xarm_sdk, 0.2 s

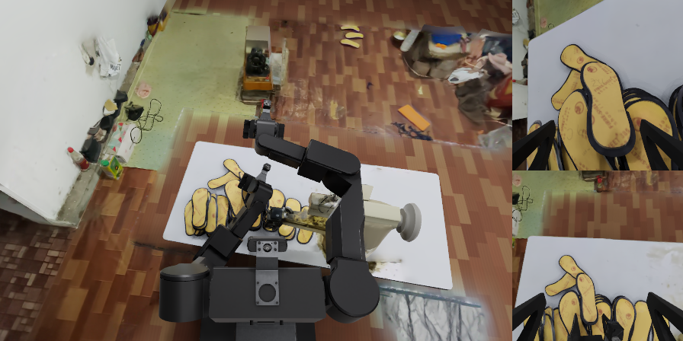R 594 -4 377, 55 0 -84, -9 -99 -6, 99. L 494 38 145, 59 23 -77, -23 -87 -44, 84. Camera -120 41 1312, 50 -2 -86, 0 -100 2
right.set_servo_cartesian([594.4, -4.0, 376.5, -176.0, -32.9, -7.1])
right.set_gripper_position(843)
left.set_servo_cartesian([493.7, 37.9, 145.4, -150.5, -27.2, -29.5])
left.set_gripper_position(714)

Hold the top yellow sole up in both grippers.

right.set_servo_cartesian([594.4, -4.0, 376.4, -176.0, -32.9, -7.1])
left.set_servo_cartesian([492.6, 36.9, 135.6, -150.9, -25.6, -28.9])
left.set_gripper_position(727)
